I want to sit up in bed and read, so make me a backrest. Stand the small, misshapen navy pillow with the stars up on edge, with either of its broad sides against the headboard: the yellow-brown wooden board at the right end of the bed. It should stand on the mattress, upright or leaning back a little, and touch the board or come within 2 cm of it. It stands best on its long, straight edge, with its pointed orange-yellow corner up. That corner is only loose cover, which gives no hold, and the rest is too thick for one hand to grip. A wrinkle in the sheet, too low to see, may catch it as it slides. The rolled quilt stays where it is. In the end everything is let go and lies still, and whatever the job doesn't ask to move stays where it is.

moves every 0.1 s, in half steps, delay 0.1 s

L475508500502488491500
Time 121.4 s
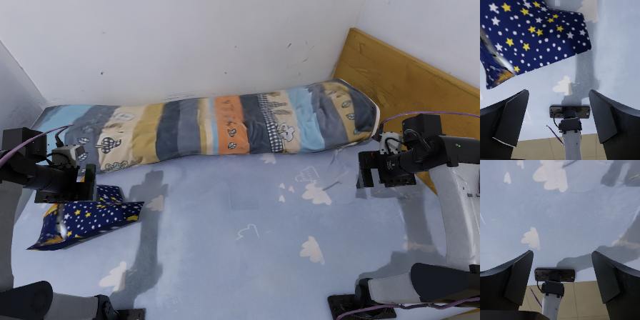C547 R602629341495587549600502506087 L381630328496588547600502506087

L453514502506474482500
L433520503507464473500
L435522511512464468500
L440520516514466465500
L443522519516466465500
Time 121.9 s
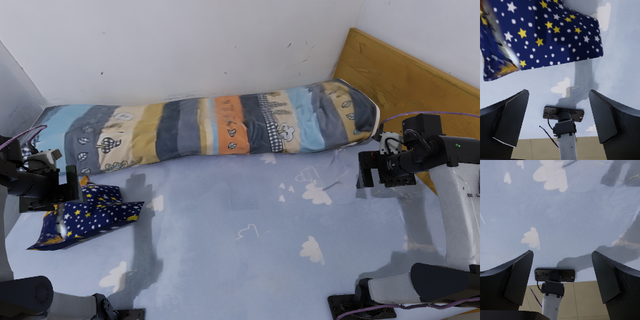C547 R602629341495587549600502506087 L369633326494588547596492527087

L444520521516466465500
L442520522518464464500
L439518520518464464500
L439520520518462464500
L439518520518462464500
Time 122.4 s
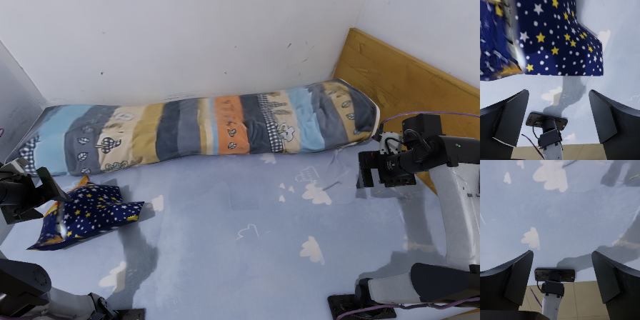C547 R602629341495587549600502506087 L354638326497586551582473550087

L439518518517462462500
L437518519517462462500
L435516519518462464500
L435510519520462466500
L433504520520460468500
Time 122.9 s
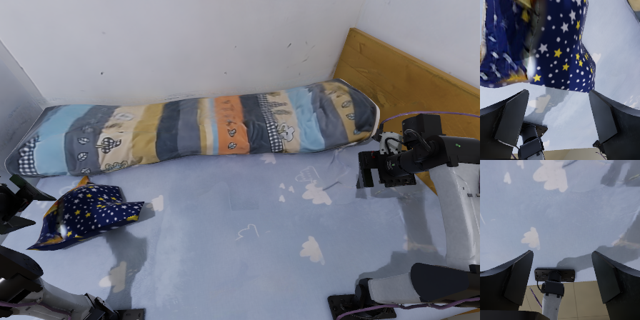C547 R602629341495587549600502506087 L340645327500584555558455568087

L429500521521460470500
L427498521521458470500
L427498521521458470500
L427500519521458470500
L425502520519458470500
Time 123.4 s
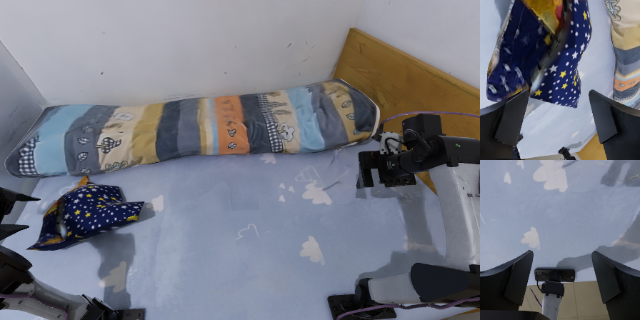C547 R602629341495587549600502506087 L326650327499580560528443577087

L425504520519458468500
L425506520519458468500
L427510519516458467500
L428516519516456467500
L430518518514456467500
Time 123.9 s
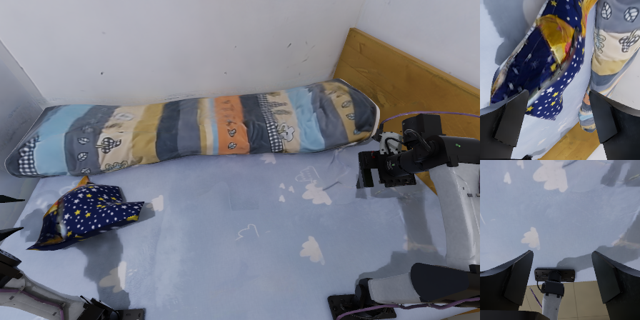C547 R602629341495587549600502506087 L312656329497578563495437578087

L432526516512456466500
L432532516510458466500
L442548517505462465500
L455560518501464465500
L469548516499472473500
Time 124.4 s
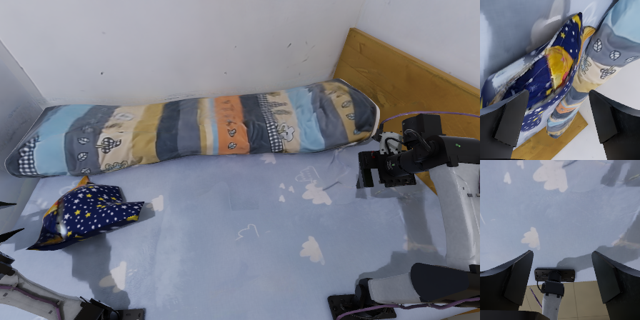C547 R602629341495587549600502506087 L301666330497578562463442572087

L479554514494478477500
L487562514491482480500
L493574514488486478500
L496564509489488480500
L503558512489492482500
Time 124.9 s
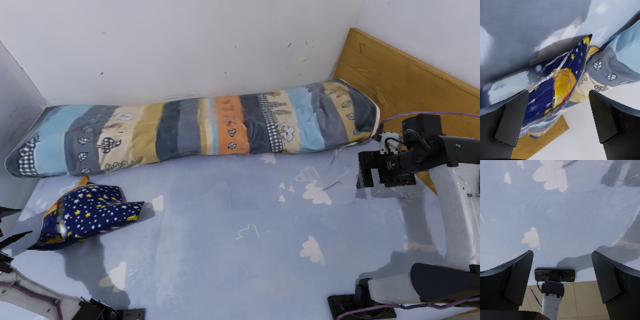C547 R602629341495587549600502506087 L298678331501582558446452569087

L505548513490492484500
L505544513490494486500
L505542511493494487500
L503538510493496487500
L503530510495496489500
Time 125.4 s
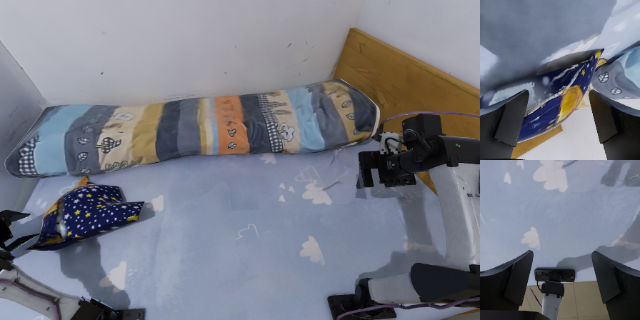C547 R602629341495587549600502506087 L299687332505585553439460569087

L503528510496496491500
L504524509496496491500
L504524509496498491500
L504526509496498491500
L504522509496498491500
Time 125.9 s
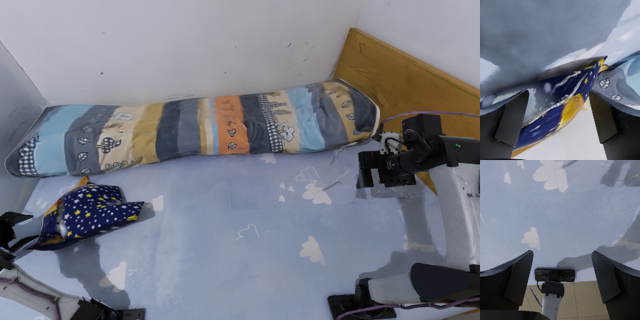C547 R602629341495587549600502506087 L299691332507586551437464569087

L504512509497500495500
L504504509
L504502507
L504502507
L504502507
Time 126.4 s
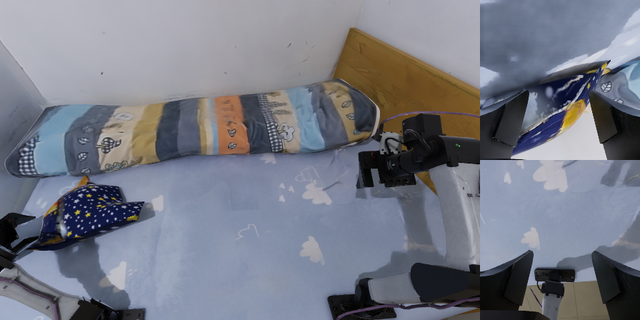C547 R602629341495587549600502506087 L299692333508586550436466569087

L504504507
L505506503
L504506499
L503502497
L503498497
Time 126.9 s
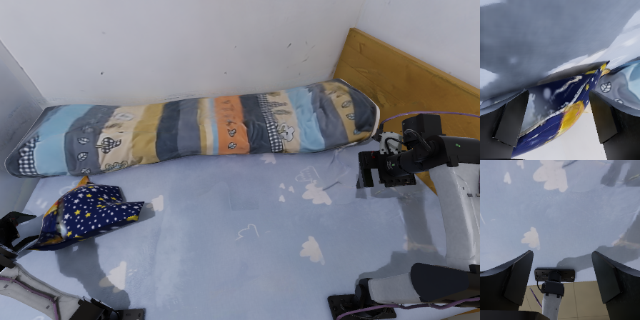C547 R602629341495587549600502506087 L299693334508586550436466569087

L503498497
L503498497
L503498497
L503500497
L503500497
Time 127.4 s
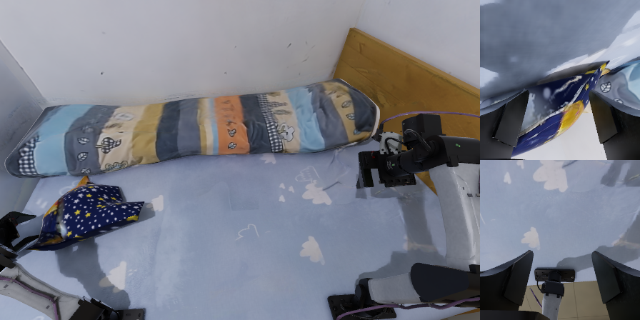C547 R602629341495587549600502506087 L299693334508586550436466569087

hold
hold
hold
L526506512492502494500
L552512524485506490500
L568514532482512486500
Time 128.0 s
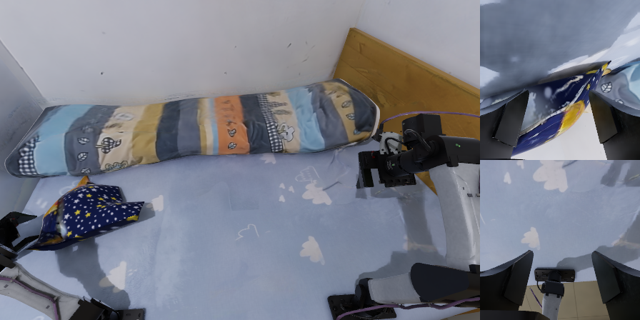C547 R602629341495587549600502506087 L300693334509587548436468570087

L576514536480516487500
L573512535485516491500
L577508532490514492500
L590506534494516493500
L601500538496516493500
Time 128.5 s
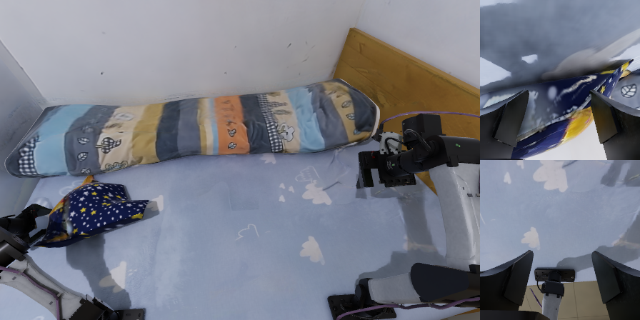C547 R602629341495587549600502506087 L310695341516590540442476578087

L575482534502514499500
L566460540508514508500
L563452543511516512500
L553452536513512511500
L563456541513516511500
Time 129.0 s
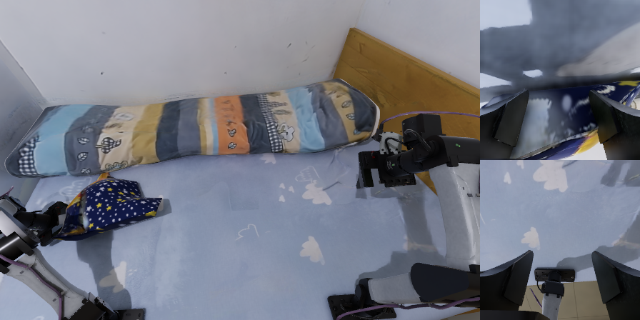C547 R602629341495587549600502506087 L328700346527591532448486584087

L570460539513516509500
L557460535513514509500
L566460538513516509500
L571460541515518509500
L561460534513514509500
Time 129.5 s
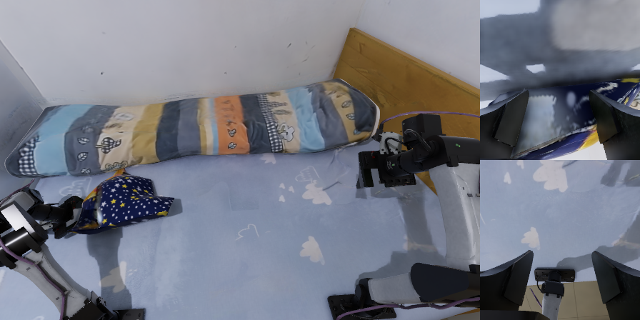C547 R602629341495587549600502506087 L340700351529591529456486589087

L568460538514516507500
L574460538514516507500
L562462531514514507500
L568462532514516507500
L566462530514514507500
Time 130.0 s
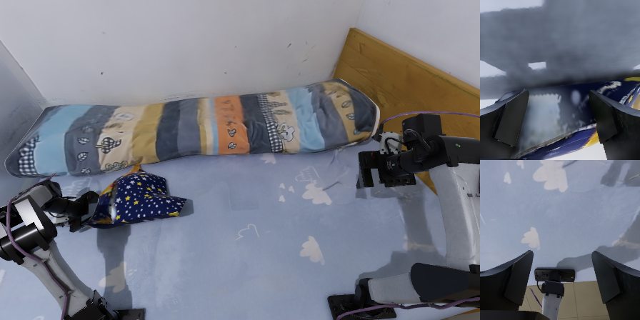C547 R602629341495587549600502506087 L353700356532591526464486592087

L563462527514514507500
L547462523514510507500
L541462520514510507500
L535462516516508504500
L537464515514508505500
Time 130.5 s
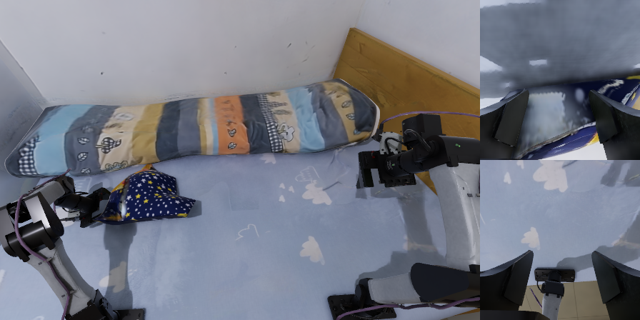C547 R602629341495587549600502506087 L362699359533591524470486594087

L537464515514508505500
L535464516514508505500
L533464514516508504500
L530464513516508504500
L530464513516508504500
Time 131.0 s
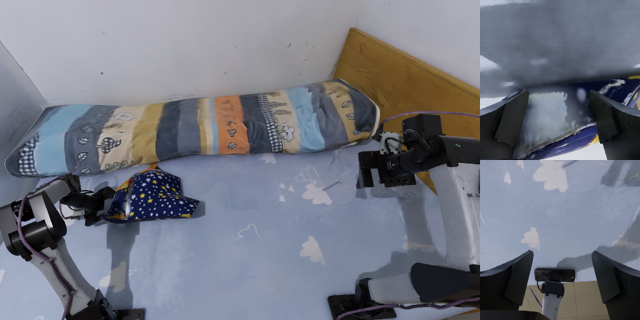C547 R602629341495587549600502506087 L367699360533591523473486595087

L528464513514508505500
L524464512514506505500
L520464511514506505500
L515464509516504504500
L513464509516504504500
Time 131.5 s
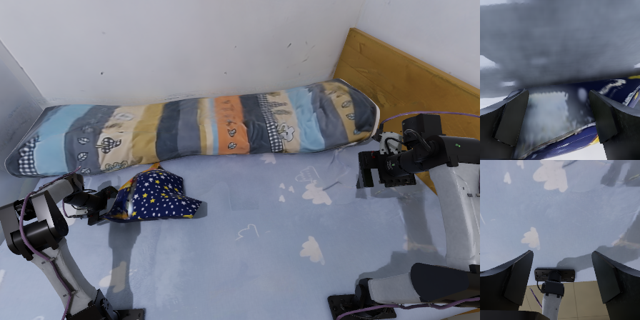C547 R602629341495587549600502506087 L369699361534591523474486595087

L513464509513504503500
L511464510513504503500
L511466510513504503500
L508472508511504501500
L504484507508502500500
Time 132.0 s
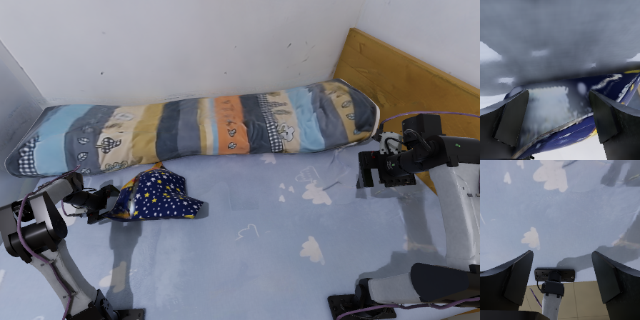C547 R602629341495587549600502506087 L370696361532591526475482595087

L503498505
L503504503
L502504501
L500504500
hold
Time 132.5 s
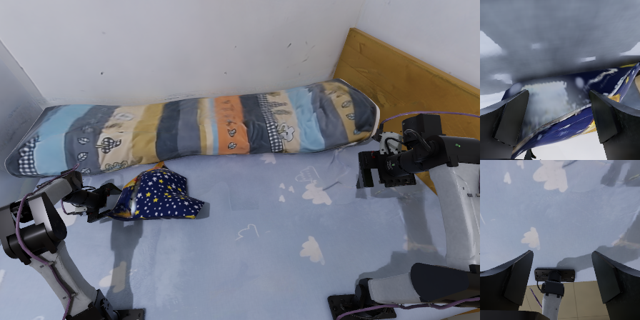C547 R602629341495587549600502506087 L370694362532590528475479595087

L500504500
L499504498
L499504498
L499504498
L499504498
L493504520
L486504543
L505506550498504501500
L530514542494506500500
L563522519489506497500
